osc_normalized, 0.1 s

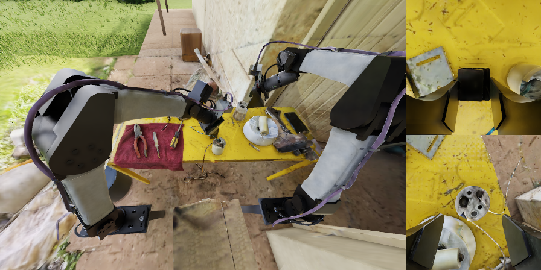R 473 -247 131, 28 66 -70, 93 -37 1, 87. L 350 -56 62, 16 -68 -71, -97 -24 2, 41. Camera 18 24 515, 54 -5 -84, -5 -100 2

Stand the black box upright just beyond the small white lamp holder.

[0.001, -0.001, 0.002, 0.000, 0.000, 0.000, -0.99, 0.000, 0.000, 0.000, 0.000, 0.000, 0.000, 1.00]
